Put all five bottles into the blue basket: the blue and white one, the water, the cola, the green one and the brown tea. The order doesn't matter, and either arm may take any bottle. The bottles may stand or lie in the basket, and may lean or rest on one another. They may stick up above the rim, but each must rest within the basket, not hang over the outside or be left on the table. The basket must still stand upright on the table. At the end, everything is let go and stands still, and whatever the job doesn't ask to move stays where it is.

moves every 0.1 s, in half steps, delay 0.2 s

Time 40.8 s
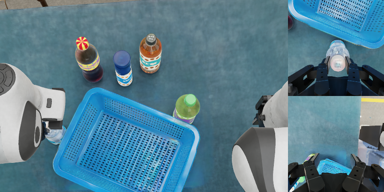C573 R562697287501600496505496400064e570607173 L435732303499600500498500400030e443603205

R462500547 L500424500500500500472
R473500534 L500438500500500500472
R476500530 L500444500
R476500530 L500444500
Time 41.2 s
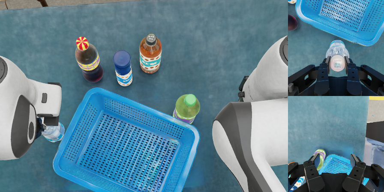C573 R554697297501600496505496400064e569604184 L435722303500600500498500400028e443603199

R469502536502500500500 L500422500
R480502525 L500444498
R480500525 L504454494
R476500532 L510448495
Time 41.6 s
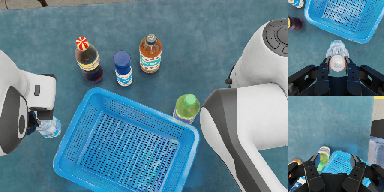C573 R549697303501600497505496400064e568603191 L435709303500600500498500400028e444603192

R469502540 L512432495
R467506544 L527440484
R464504548 L540464477
R456506555 L554478472
